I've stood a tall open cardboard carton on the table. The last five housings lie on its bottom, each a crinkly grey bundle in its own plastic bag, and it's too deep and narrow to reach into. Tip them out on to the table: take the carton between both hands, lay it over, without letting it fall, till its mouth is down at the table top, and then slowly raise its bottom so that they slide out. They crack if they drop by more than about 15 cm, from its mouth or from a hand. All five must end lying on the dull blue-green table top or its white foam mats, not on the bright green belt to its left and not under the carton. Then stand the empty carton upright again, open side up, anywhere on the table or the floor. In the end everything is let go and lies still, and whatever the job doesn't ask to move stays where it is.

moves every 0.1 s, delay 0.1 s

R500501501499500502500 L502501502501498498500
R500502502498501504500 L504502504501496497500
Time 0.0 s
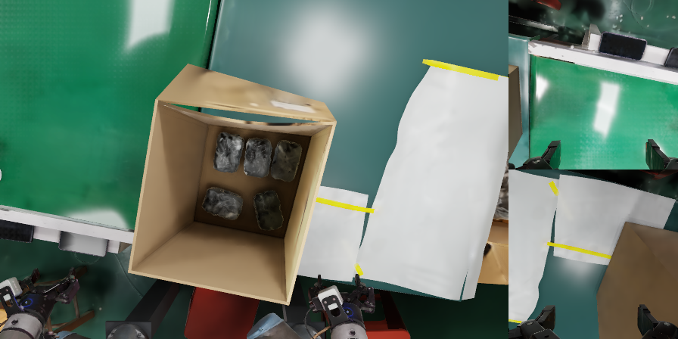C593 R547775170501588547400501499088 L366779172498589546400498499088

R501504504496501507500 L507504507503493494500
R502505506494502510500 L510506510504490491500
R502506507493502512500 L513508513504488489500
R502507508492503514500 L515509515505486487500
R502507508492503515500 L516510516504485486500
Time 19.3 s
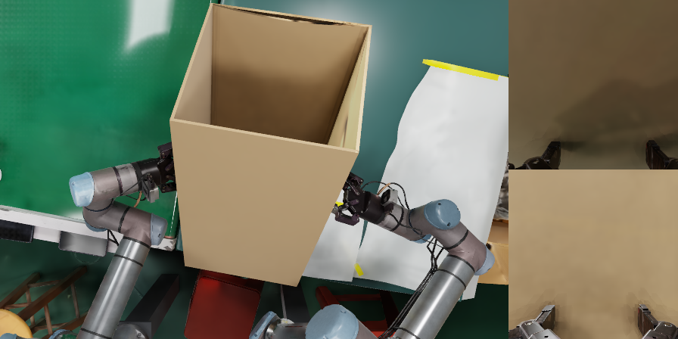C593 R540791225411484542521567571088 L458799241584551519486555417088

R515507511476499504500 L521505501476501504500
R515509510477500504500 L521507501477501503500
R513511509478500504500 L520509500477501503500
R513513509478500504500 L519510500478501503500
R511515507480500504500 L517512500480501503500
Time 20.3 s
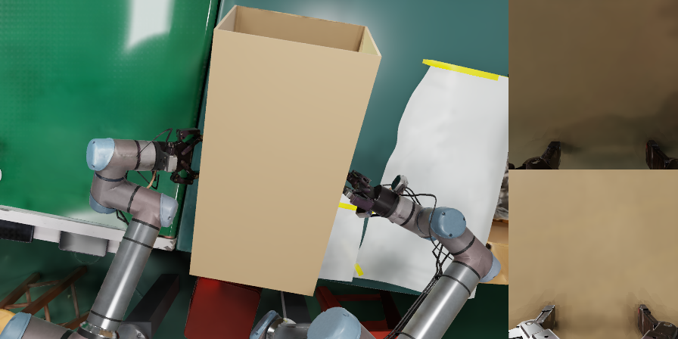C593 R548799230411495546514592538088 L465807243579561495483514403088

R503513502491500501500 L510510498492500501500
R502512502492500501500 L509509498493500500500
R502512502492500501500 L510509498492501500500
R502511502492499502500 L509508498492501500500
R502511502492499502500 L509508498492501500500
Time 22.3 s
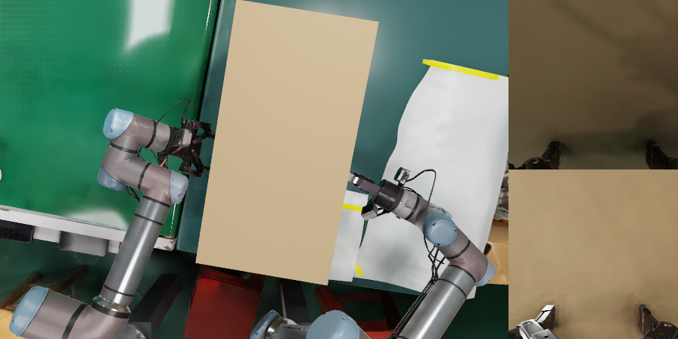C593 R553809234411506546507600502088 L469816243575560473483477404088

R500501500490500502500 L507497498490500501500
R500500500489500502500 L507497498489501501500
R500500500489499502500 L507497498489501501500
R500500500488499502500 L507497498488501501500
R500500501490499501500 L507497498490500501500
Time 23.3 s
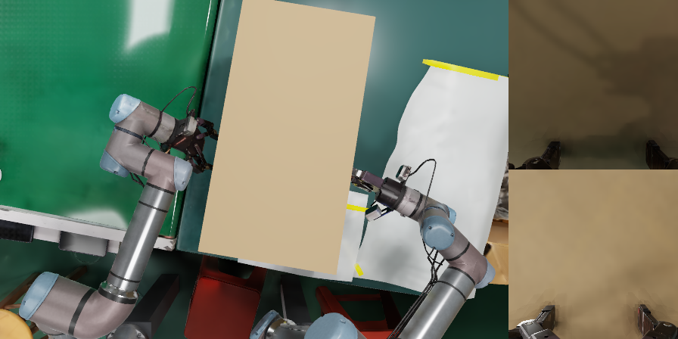C593 R554811234411511544503598481088 L471816243573556461485457411088

R497498499 L505497498
R497498499 L504497498
R497498499 L504497499
R497498499 L504497499
R497498499 L504497499
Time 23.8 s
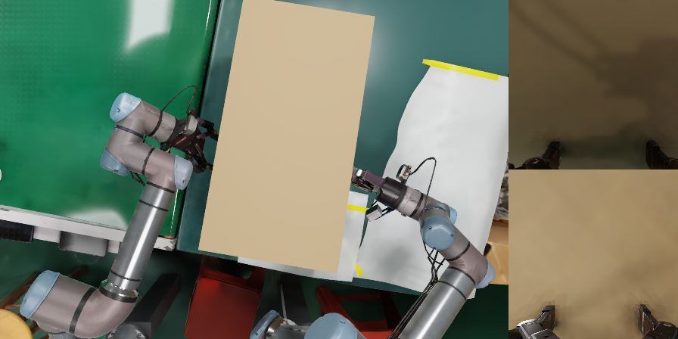C593 R555811234411512544503598480088 L471816243573556460485456411088

R497499499 L504497499
R497499499 L504497499
R497499499 L504497499
R497499499 L504497498
R497499499 L504497498
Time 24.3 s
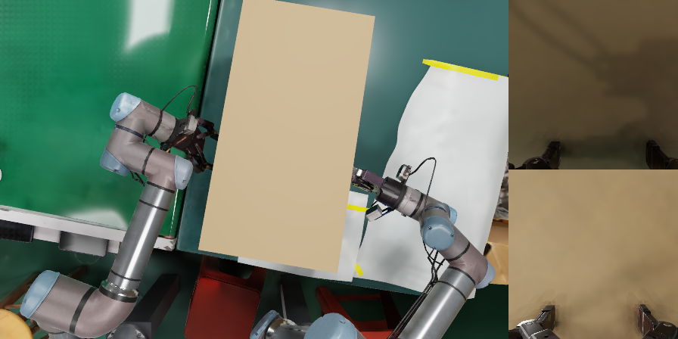C593 R555811234411512544503598480088 L471816243573556460485456411088

R497498499 L504497498
R497501499498500500500 L504500498499500499500
R497503499497500500500 L504502498497500499500
R497505499495500501500 L504503498495500500500
R497505499494500501500 L504503498494500500500
R497501499494499501500 L504499498494501500500
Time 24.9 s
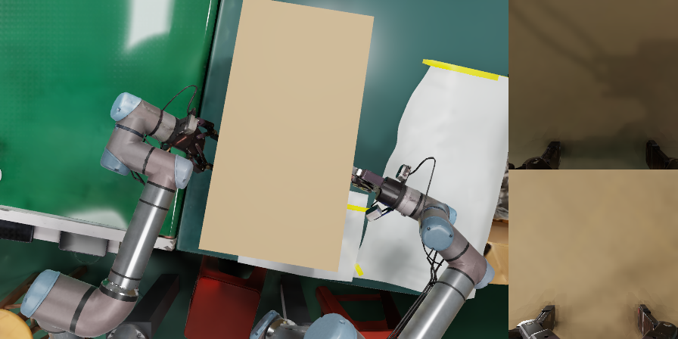C593 R555812234411513544503597477088 L471817243573555459485454413088

R497496499494499501500 L504494498494501500500
R497492499495499501500 L504490498495501500500
R497488500495499500500 L504487498495500499500
R497486500496499500500 L504486498496500499500
R497485500496499500500 L504485498496500499500
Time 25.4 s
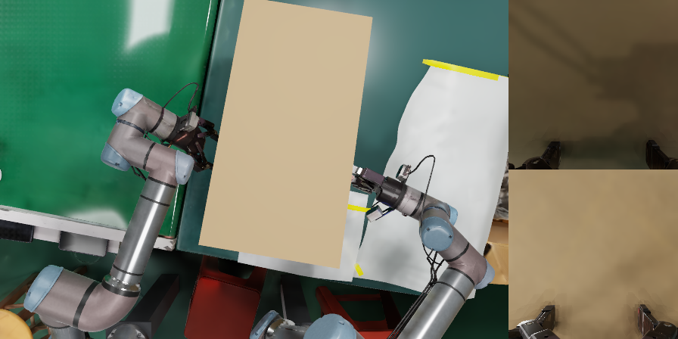C593 R555811234411514543502596472088 L471815243572553455485449415088

R497485499496500500500 L504484498496500499500
R496485498495500500500 L504484497495500500500
R496485498495500500500 L504484496495500500500
R496485497495499500500 L504484496495500500500
R496485497495499500500 L504484495495500500500
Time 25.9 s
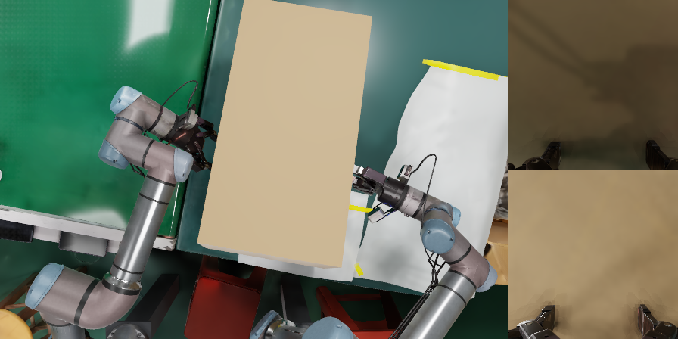C593 R554807234411516542502595468088 L471811242572551453486445418088

R496485496495499500500 L504484494495500499500
R496486495495499501500 L504485493496500499500
R496486494495500501500 L503485493496500499500
R496487493496500501500 L503486492496500499500
R496487492496500501500 L504485492496500500500
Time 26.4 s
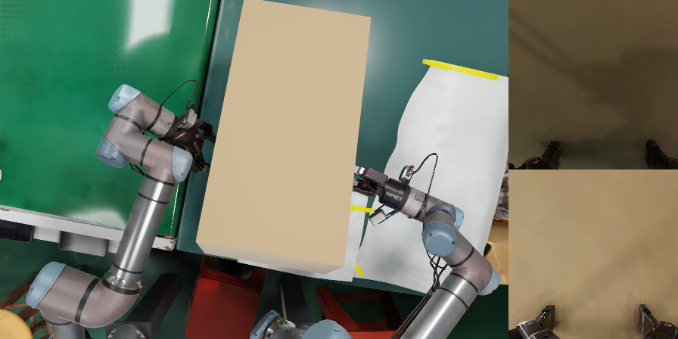C593 R554803233411517541501593463088 L470808241572549451486441421088

R496487492496500500500 L504485491496501500500
R496487492495500500500 L503485491496501500500
R496487492495500500500 L503485491496501500500
R496488492495499500500 L504486491496500500500
R497488492495499501500 L504486491496500500500
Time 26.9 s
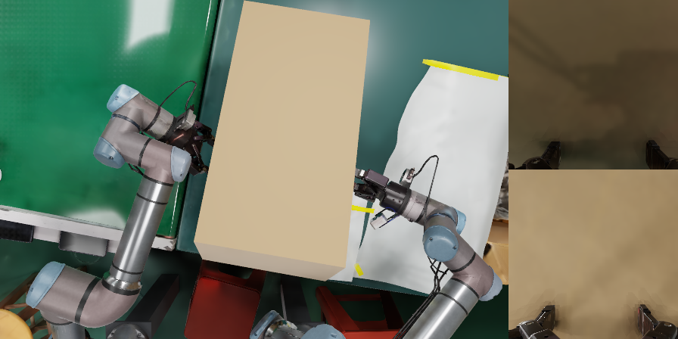C593 R554800231411519541501591459088 L470804239571547448486437423088

R497488492495499501500 L504486491496500500500
R497487493495500501500 L504485491496500500500
R496487493495500501500 L504484490495500500500
R496487492495500501500 L504484490495500500500
R496487492495500501500 L503484490495500500500
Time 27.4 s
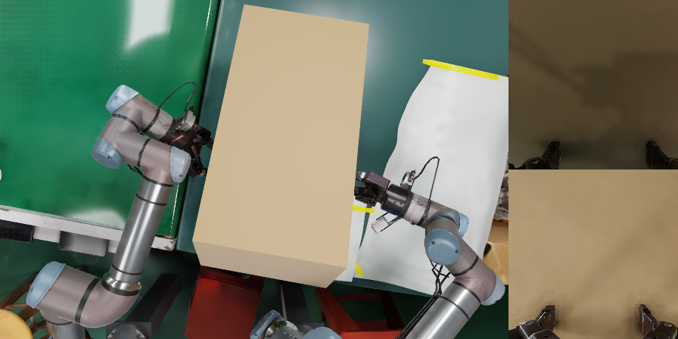C593 R553797229410520539500589454088 L469802236571545446487433427088

R496487492495500500500 L503484490496500500500
R496487492495500500500 L503485490496500500500
R496487492495500500500 L503485490496500500500
R496487492495500501500 L503484490496501500500
R496488492495500501500 L503484490495501500500
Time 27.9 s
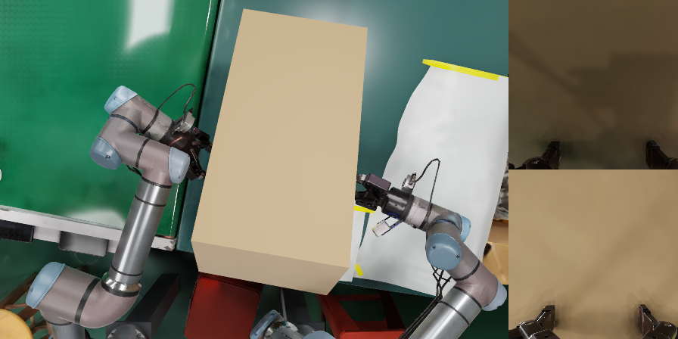C593 R553794227410521539499587450088 L469798234571543444488430430088

R496488492495499501500 L503484490495501500500
R496488492495499501500 L504486491495500499500
R497488492495499501500 L504487491495500499500
R497488491495500501500 L504487491495500499500
R497488491495500501500 L504487491495500500500
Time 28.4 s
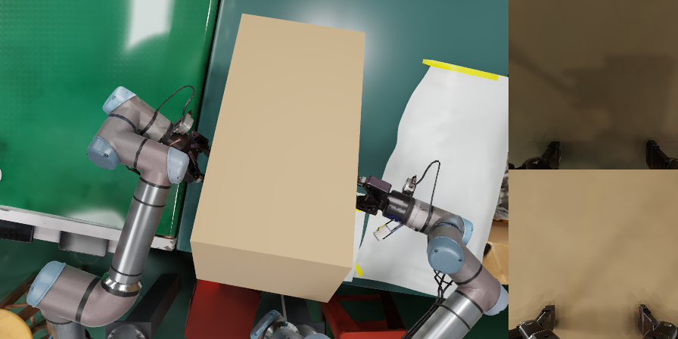C593 R552791224410522537498584446088 L468795231570541442488426434088

R496489491495500500500 L504487491495500500500
R496489491495500500500 L504487490495500500500
R497489491495500500500 L504487490495500500500
R497489491495500501500 L504487490495500500500
R497489492495500501500 L504487490495500500500
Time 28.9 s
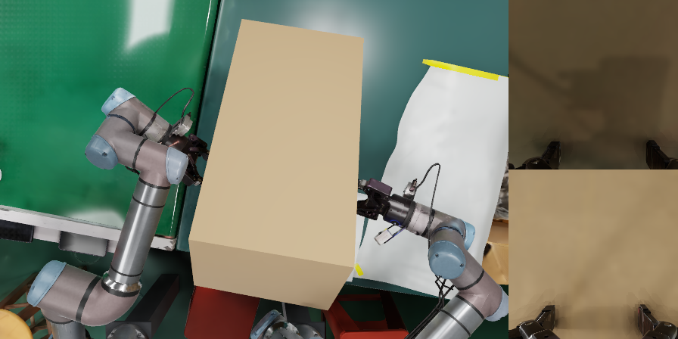C593 R552788222410524536498581441088 L468792229570538440489423438088

R497490492495500501500 L504488491496500500500
R497492494496500500500 L505491493497500500500
R498494496 L505493495
R498496497 L505495496
R498497498 L505496497
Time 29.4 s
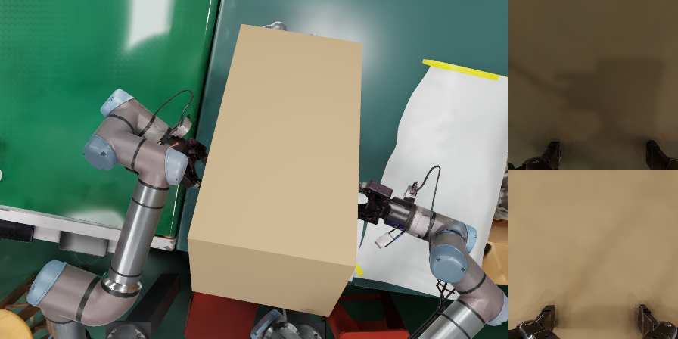C593 R551787220410524535497579438088 L468790227570536439489420441088

R498497499 L505496498
R498497499 L505496498
R498497499 L505496498
R498497499 L505496498
R498498499 L505496498
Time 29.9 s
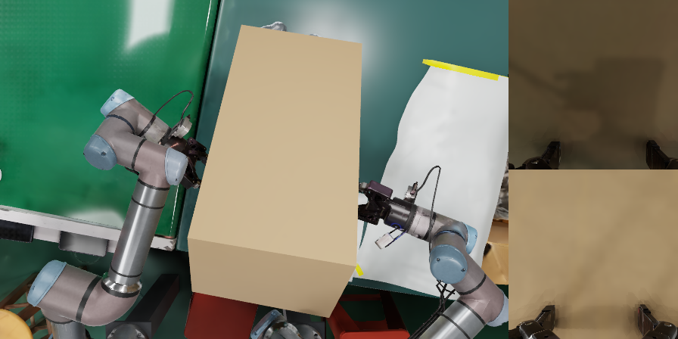C593 R551786220410525535497578438088 L468789227570536438489420441088

R498498499 L505496498
R498498499 L505496498
R498498499 L505496498
R498498499 L505496498
R498495499 L505494498
R497493498 L505491497
R497488497 L505487497
R497485496501499500500 L505483496
R497481495 L504479495502500499500
R497479494502499500500 L504477494
R496477494503500500500 L504476493503500499500
R496475493504500500500 L504474492504500499500
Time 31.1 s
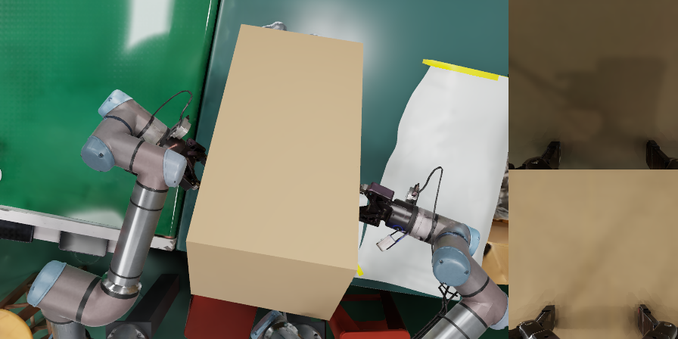C593 R551782219410524535497579439088 L467785226570537439489421440088

R496475492504500500500 L503474491504500499500
R495475491504500500500 L503474490505500499500
R495475490505500499500 L502475489505501499500
R494476490505500499500 L502476488506501499500
R493476489507500499500 L501477488508501499500
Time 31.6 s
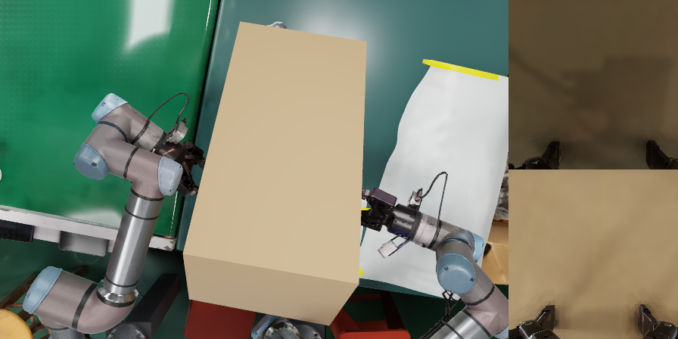C593 R551775217410523536498582443088 L467778224570539440489423437088

R492476489509500499500 L500477488509500498500
R491480492513500498500 L499482491514500497500
R491483494518500497500 L499486494518500497500
R490487497521500497500 L498491498522500496500
R489490499524500496500 L498495501524500496500
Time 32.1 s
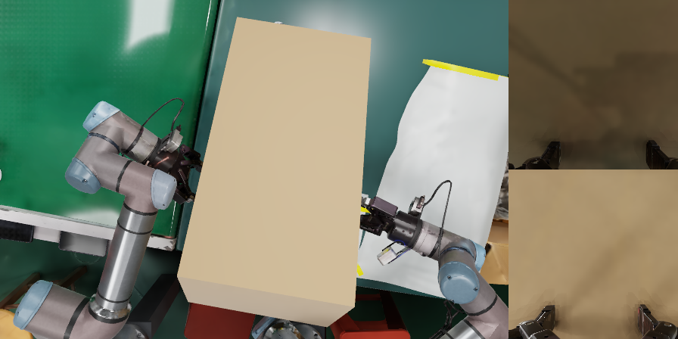C593 R549770214410520539499589454088 L466774222571545446487433427088

R489497501523500496500 L498501504524501496500
R490502502522500497500 L498506506523501496500
R490508503518500497500 L499511507519501497500
R491513503514501498500 L499514507515501497500
R492516503511501498500 L500516507511501498500
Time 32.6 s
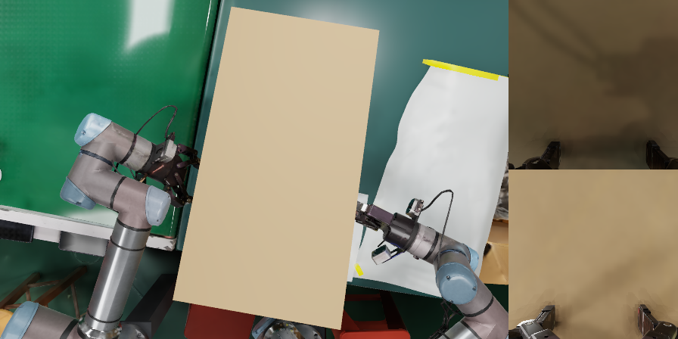C593 R548770215411514544503597475088 L464776224573553457485451414088

R492518503508501499500 L501518507509502498500
R493519502507501499500 L501519507508502498500
R494519502506501499500 L502519506507502498500
R494520502506501499500 L502519506507502498500
R494520502506501499500 L502519506506502498500
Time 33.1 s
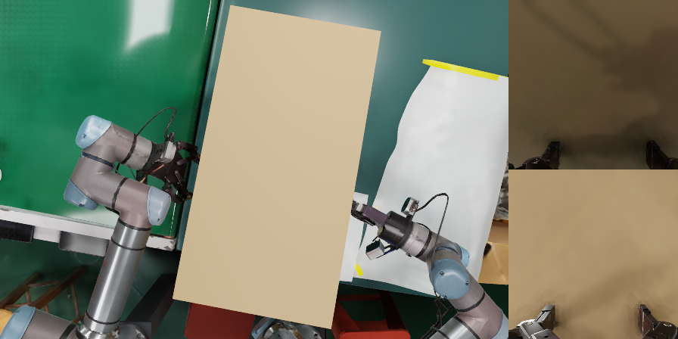C593 R547776216412512546504598483088 L464782227573556460483459410088

R494520502506501499500 L502519507507502498500
R494520502507501499500 L502519507507502498500
R494520502508501498500 L502519508509502498500
R493520502510501498500 L502519509510502498500
R492519503512501498500 L501519511513503497500
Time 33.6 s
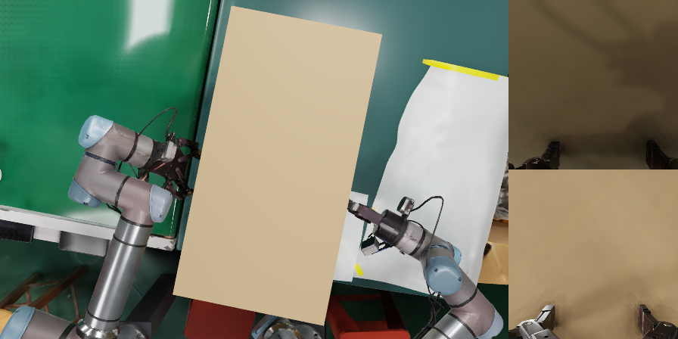C593 R546782217413509549505599491088 L463789230573558463481466408088

R491518503515501497500 L500517512515503497500
R488516503517502497500 L498516513518503496500
R487514504519502496500 L496514513520503495500
R486512503522502495500 L496512513522503495500
R486511502523502495500 L496510512524503494500
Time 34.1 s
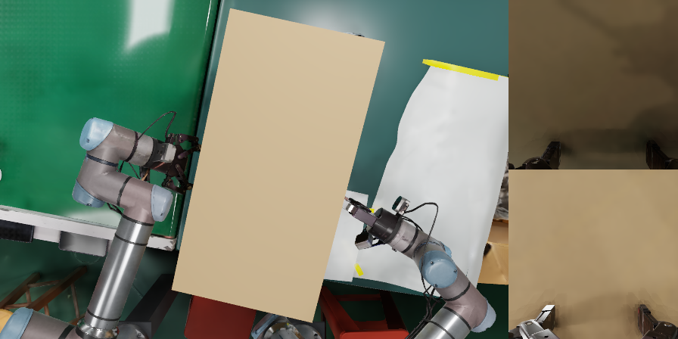C593 R545787218415504552509599508088 L462795234574561472477483404088

R487508499524501495500 L497507509525502494500
R488506497525501494500 L498504506526502493500
R489504494525500494500 L499502501526502493500
R490502491525500494500 L499500498527502493500
R490501488525500494500 L500498494527501493500
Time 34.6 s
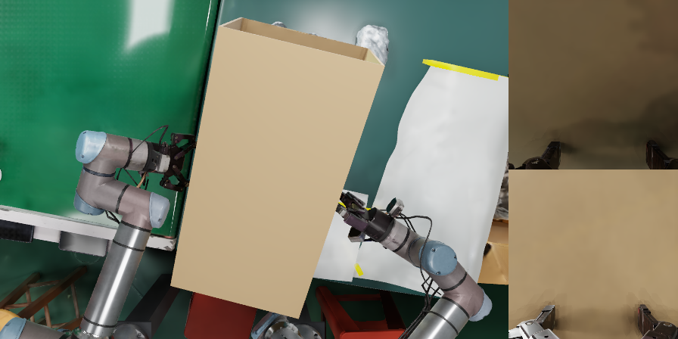C593 R542790218416496553516593533088 L461798237578561486475510404088

R491500486526500494500 L500497492527501493500
R492500483525500495500 L501496488526501493500
R492500480524499495500 L501496485525501494500
R493500478523499495500 L501496481523501494500
R493499477521499495500 L502496479522501495500
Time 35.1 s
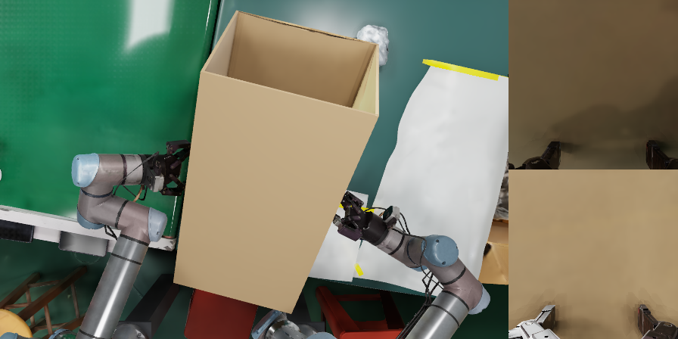C593 R540790214415488552522580555088 L459798235582558502476536410088

R493499476520499496500 L502496478520501495500
R493500475519499496500 L502496477520501495500
R493500475520499496500 L502496477520501495500
R493501475521499496500 L502496478521501494500
R494501477523499495500 L503497480523501494500
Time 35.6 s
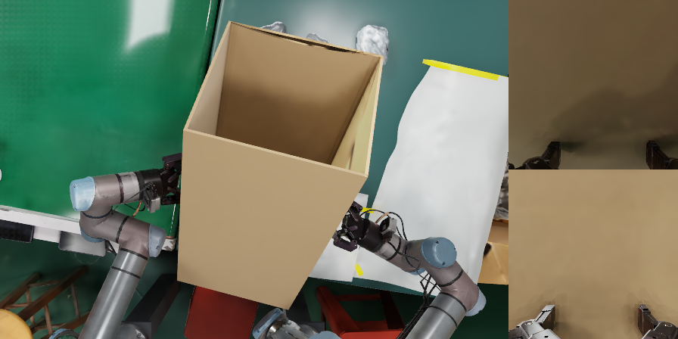C593 R539791207414482548526566571088 L458798230584552514479555420088

R495503479524499495500 L503498482525501493500
R495505482525499494500 L504500485526501493500
R496507484525500494500 L504501486526501493500
R496510486526500494500 L504503488526501493500
R496512487526500494500 L505506489526501494500
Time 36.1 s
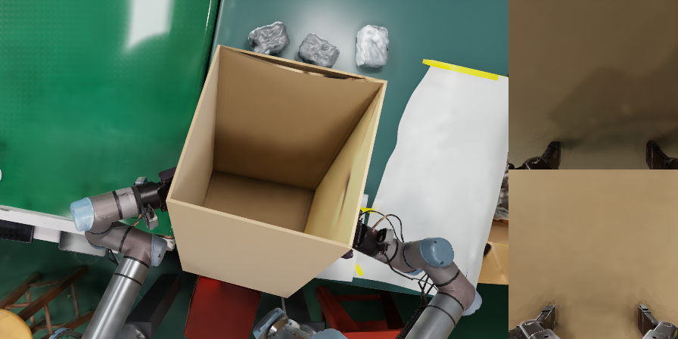C593 R538792202413476543530544585088 L457799226587541526483576437088

R496515488525499494500 L505509490525501494500
R496517489525499494500 L505511490525501494500
R496519490523499495500 L504514491523501494500
R496521491520499496500 L504516492520501495500
R496516493515499497500 L504513492515501496500
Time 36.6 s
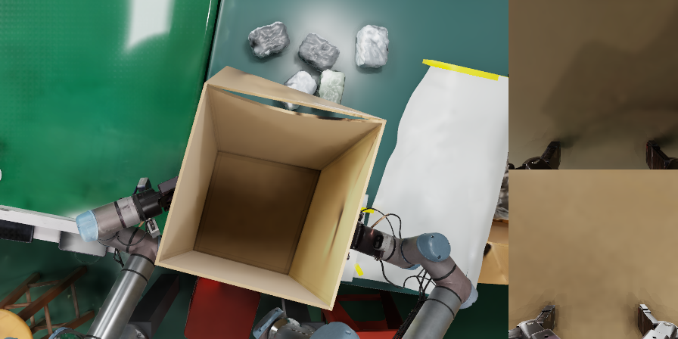C593 R537797198411472536532519593088 L457802225590528535488590458088

R497516495512499498500 L504513493512501497500
R497515496510499498500 L504513494510501498500
R497514497508499498500 L504511495508501498500
R497514497507499498500 L505512495507501498500
R497514497506499499500 L505512495506502498500
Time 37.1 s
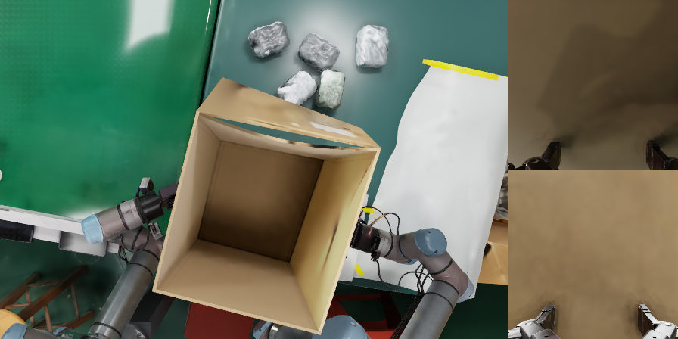C593 R537802197410471533532507594088 L457806224590521538491594468088

R497513497505499499500 L505512495506502498500
R497511497504499499500 L505510495505502499500
R497510497503499500500 L504509495504502499500
R497510498 L504508495
R497509498502500500500 L504508496
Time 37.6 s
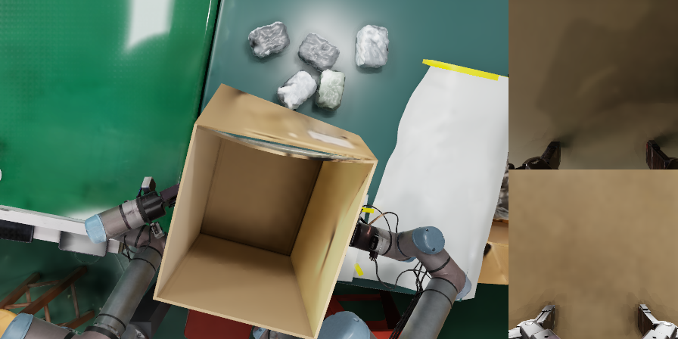C593 R537806197410470531532503595088 L457810223591518538492596473088

R497509499 L504508496
R497508499 L504507496
R497507499 L504506496
R497506499 L504506496
R497505499 L504505496
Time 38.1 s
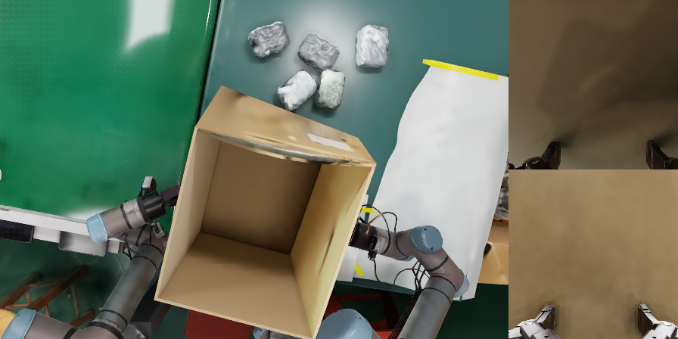C593 R537808197410470531532502595088 L457812223591518538492596474088

R497505499 L504505496
R497505500 L505505496
R498505500 L505504496
R498505500 L505504496
R497505500 L505504496
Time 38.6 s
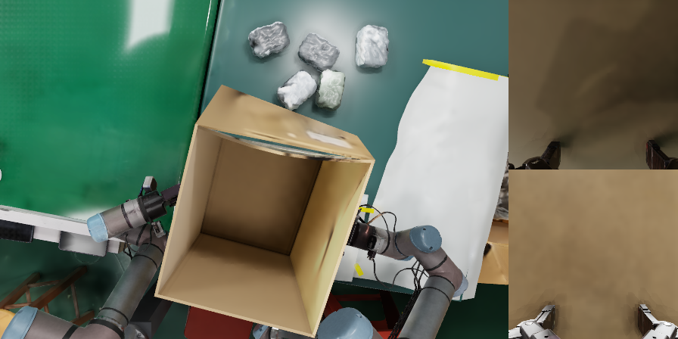C593 R537809197410470531532501595088 L457813223591518538492596474088

R497505500 L505504496
R498505500 L505505496
R498505500 L505505496
R498505500 L506505496
R499505500 L506506496
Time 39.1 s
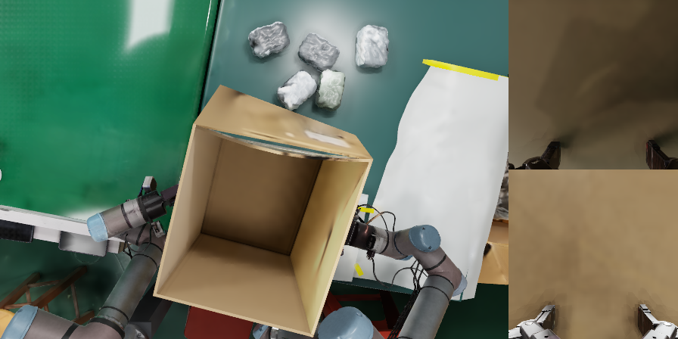C593 R536810196410470531532501595088 L457814223591517538492596475088

R499505500 L506506496
R499506500 L506507496
R499505500 L506508496
R499504500 L506508496
R499503500 L507507496
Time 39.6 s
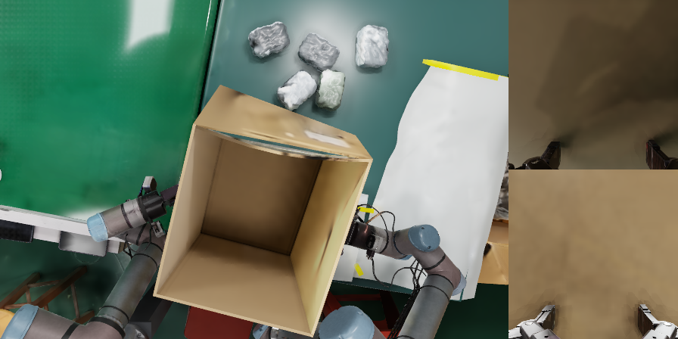C593 R536811197410470531532501595088 L457814223591517538492597475088

R499502500 L507506497
L506505496
L506505496
L506505496
L507505496
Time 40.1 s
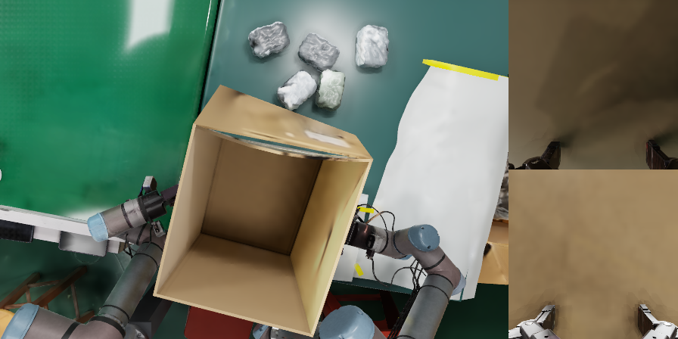C593 R536812197410470531532501595088 L457815223591517538492596475088

L507504496
L507504497
L506504496
L506504496
L506504496
